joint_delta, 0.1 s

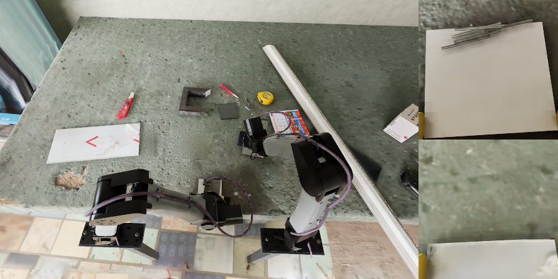R joints 22 105 51 -3 20 27, 397 -209 16, 60 -13 -79, -20 -98 1, 90. L joints -84 111 63 -36 -38 -78, 137 -21 14, 62 -1 -78, -6 -100 -3, 90. Camera -125 -12 835, 53 0 -84, 3 -100 2

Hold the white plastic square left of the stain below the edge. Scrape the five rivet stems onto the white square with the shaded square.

R501508486542520500486 L498492503500504503485
